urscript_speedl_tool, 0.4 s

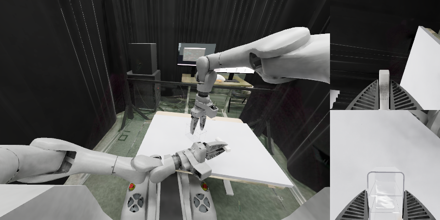R 206 469 556, 0 100 -1, -87 0 -50, 71. L 283 420 379, 94 0 34, 4 99 -10, 20. Base. Camera 570, 0 50 87, 100 0 0

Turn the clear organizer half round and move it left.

speedl(in_tool([-0.035, 0.074, 0.008, -0.03, 0.02, -0.69]), a=5) # right
rq_move(139) # right
speedl(in_tool([-0.003, 0.001, 0.001, 0.00, -0.02, -1.90]), a=5) # left
rq_move(239) # left
set_base([0.000, 0.000, 0.000])
